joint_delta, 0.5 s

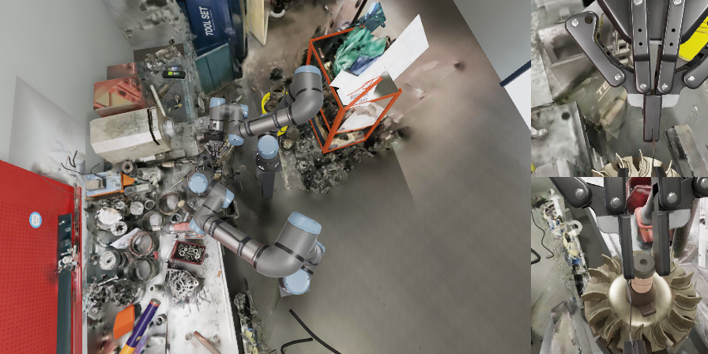R joints -101 -66 -146 -49 141 -80, 295 -331 1061, 25 74 -62, 95 -30 2, 3. L joints -132 -106 -97 -46 63 57, 316 -282 1097, -8 -56 -83, -97 24 -7, 18. Camera 125 226 2312, -6 -31 -95, -98 19 0

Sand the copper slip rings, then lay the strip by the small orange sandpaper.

R498500500501500498497 L500500500500500500482
